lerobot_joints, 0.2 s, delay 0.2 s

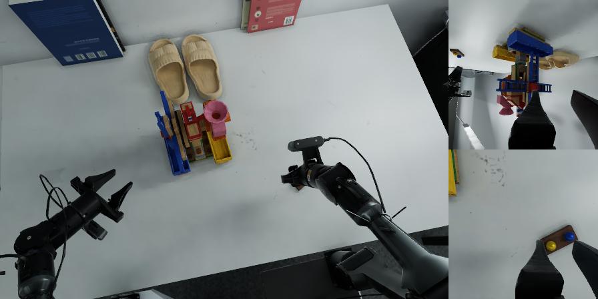R joints 17 77 -42 -7 40 23, 265 -236 97, 31 -1 -95, -1 -100 1, 41. L joints 22 74 -40 -72 58 -72, 309 230 191, 59 -63 -50, 74 68 1, 47. Camera 118 13 930, 29 -6 -96, -19 -98 0
{"right_j1.pos": 16.7, "right_j2.pos": 76.9, "right_j3.pos": -41.8, "right_j4.pos": -7.0, "right_j5.pos": 40.0, "right_j6.pos": 22.9, "right_grip.pos": 41, "left_j1.pos": 22.1, "left_j2.pos": 73.9, "left_j3.pos": -40.1, "left_j4.pos": -71.6, "left_j5.pos": 58.1, "left_j6.pos": -71.6, "left_grip.pos": 47}

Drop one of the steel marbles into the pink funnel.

{"right_j1.pos": 15.2, "right_j2.pos": 75.8, "right_j3.pos": -36.9, "right_j4.pos": -5.9, "right_j5.pos": 37.8, "right_j6.pos": 21.9, "right_grip.pos": 42, "left_j1.pos": 22.1, "left_j2.pos": 73.9, "left_j3.pos": -40.1, "left_j4.pos": -71.6, "left_j5.pos": 58.1, "left_j6.pos": -71.6, "left_grip.pos": 48}
